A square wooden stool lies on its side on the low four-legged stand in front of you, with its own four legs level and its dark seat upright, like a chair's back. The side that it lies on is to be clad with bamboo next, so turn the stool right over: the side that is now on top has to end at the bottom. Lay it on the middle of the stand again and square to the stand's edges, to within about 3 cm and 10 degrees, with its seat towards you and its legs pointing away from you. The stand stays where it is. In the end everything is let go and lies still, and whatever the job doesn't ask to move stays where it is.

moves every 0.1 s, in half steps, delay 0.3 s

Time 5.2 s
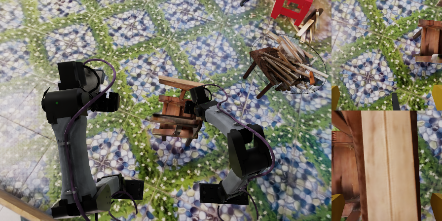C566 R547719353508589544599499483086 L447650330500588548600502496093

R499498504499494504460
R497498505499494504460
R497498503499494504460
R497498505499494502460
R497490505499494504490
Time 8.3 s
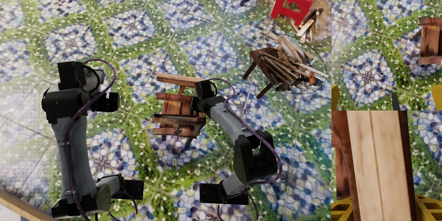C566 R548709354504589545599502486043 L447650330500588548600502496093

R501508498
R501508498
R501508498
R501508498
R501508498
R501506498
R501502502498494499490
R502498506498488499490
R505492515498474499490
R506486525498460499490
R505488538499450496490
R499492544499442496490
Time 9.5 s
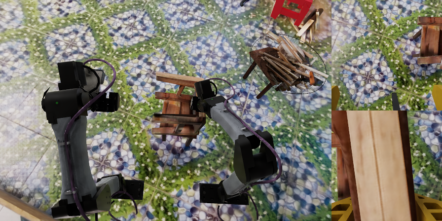C566 R548709354503589545599503487043 L447650330500588548600502496093

R490498543497438497490
R484504536495434497490
R478506530493432498490
R473506523491430499490
R470506518490430501490
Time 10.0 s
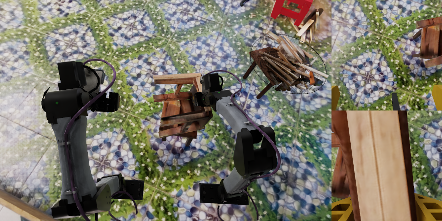C566 R551707363492589545599501515043 L447650330500588548600502496093

R467506510486430502490
R465510502484432503490
R463512495482432503490
R460516487480430504490
R459520481478430505490
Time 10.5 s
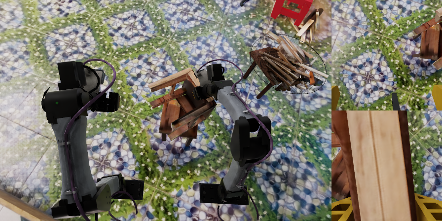C566 R549707372482588543590496544042 L447650330500588548600502496093

R457524475476430505490
R457526469475430506490
R455526463473430506490
R456526457471432507490
R462524445469446509490
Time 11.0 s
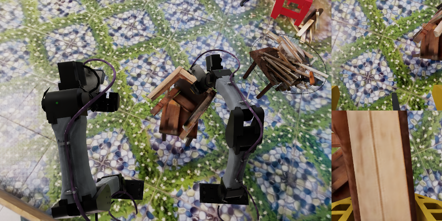C566 R544707381472589537569492572043 L447650330500588548600502496093

R464524436467452510490
R463524428466456511490
R463526428463458509490
R464526429465460509490
R467528426463462509490
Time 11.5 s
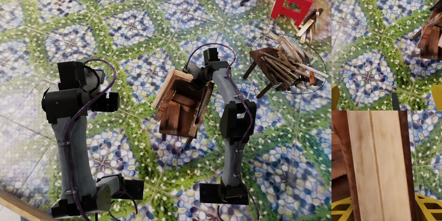C566 R540709386466589530546488588043 L447650330500588548600502496093

R466528423463462509490
R465528419461466510490
R467524414461472510490
R469522411460478512490
R471518411460482512490
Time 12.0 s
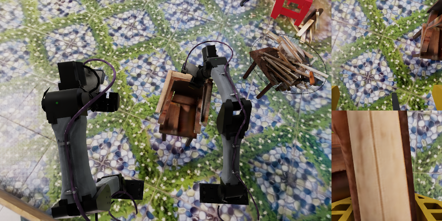C566 R539711389464590525532486594043 L447650330500588548600502496093

R469518413460484512490
R470516415462484512490
R472516416462486512490
R473516418462488512490
R479516423463490509490
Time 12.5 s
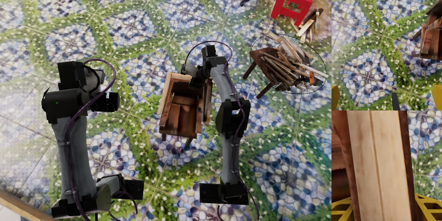C566 R538711388463590523528487595043 L447650330500588548600502496093

R487514429464494507490
R498512438470498503490
R506508446473500500490
R511508455477502499490
R511506461480502498490
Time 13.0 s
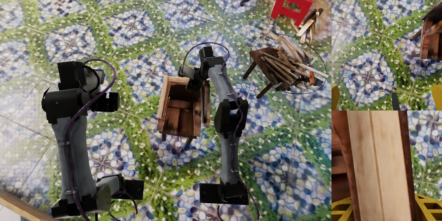C566 R534712385458589515522493597043 L447650330500588548600502496093

R511504467482502497490
R506504473487502498490
R506502479489502499490
R504502486494502500490
R501502491
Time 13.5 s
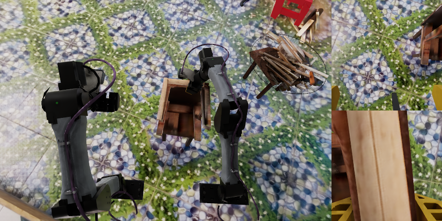C566 R534713380458590509521500598043 L447650330500588548600502496093

R500500494
R500500494
R501500496
R501502496
R501500496
R501500496
hold
R500494500
